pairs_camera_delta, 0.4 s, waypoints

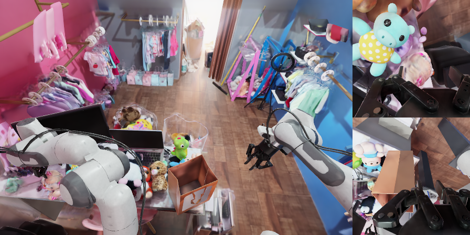R 362 238 885, -45 75 48, 41 65 -64, 32. L -668 294 974, -5 81 59, -35 54 -77, 87. Camera 1163, 2 -70 -71

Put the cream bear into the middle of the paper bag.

R: position x=+0 y=+0 z=+0 grip=-1 | L: position x=-30 y=+11 z=+23 rotation rx=+0.0 ry=-0.8 rz=+1.4 grip=+1
